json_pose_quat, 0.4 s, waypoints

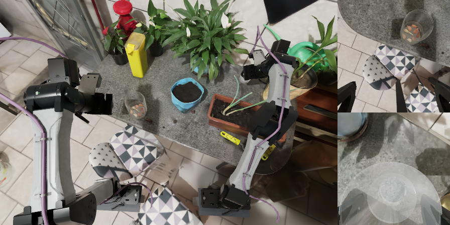R 569 -375 172, 53 8 -84, 20 -98 3, 66. L 276 271 307, 45 -1 -90, -1 -100 1, 90. Camera -15 14 832, 46 1 -89, 4 -100 1
{"right": {"position": [0.569, -0.375, 0.172], "rotation": [0.015, -0.954, -0.101, -0.282], "gripper": 0.066}, "left": {"position": [0.276, 0.271, 0.307], "rotation": [0.005, 0.973, -0.002, 0.229], "gripper": 0.090}}

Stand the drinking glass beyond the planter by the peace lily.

{"right": {"position": [0.587, -0.381, 0.100], "rotation": [0.027, -0.958, -0.102, -0.267], "gripper": 0.060}}
